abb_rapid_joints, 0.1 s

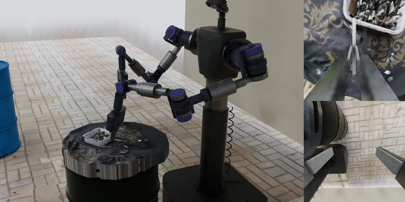R joints 118 -68 -66 -105 13 139 -4, 415 -480 124, -1 0 -100, -3 -100 0, 90. L joints 18 84 -10 -54 -70 72 -23, 617 49 69, 13 -17 -98, -65 -76 5, 7. Camera 974 1681 889, -32 -88 -34, -94 34 0
T_ROB_R: MoveAbsJ [117.7,-68.4,-66.4,-104.8,13.0,139.3,-3.7], vmax, fine, tool0;
T_ROB_R: g_MoveTo 89.6;
T_ROB_L: MoveAbsJ [17.6,84.0,-9.8,-54.3,-69.9,71.9,-22.8], vmax, fine, tool0;
T_ROB_L: g_MoveTo 7.3;

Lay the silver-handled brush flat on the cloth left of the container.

T_ROB_L: MoveAbsJ [15.9,81.3,-10.4,-46.9,-74.7,69.1,-18.2], vmax, fine, tool0;
T_ROB_L: g_MoveTo 0.0;
